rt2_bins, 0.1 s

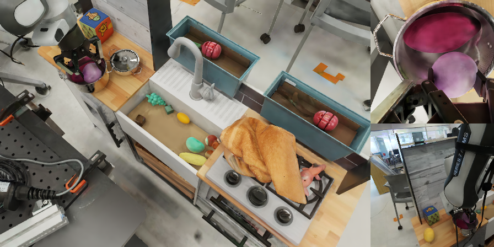R 531 163 69, 1 -22 -98, 96 -27 7, 52. Camera 323 -401 766, 34 29 -90, 65 -76 0

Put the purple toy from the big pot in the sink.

0 135 114 132 129 130 149 224
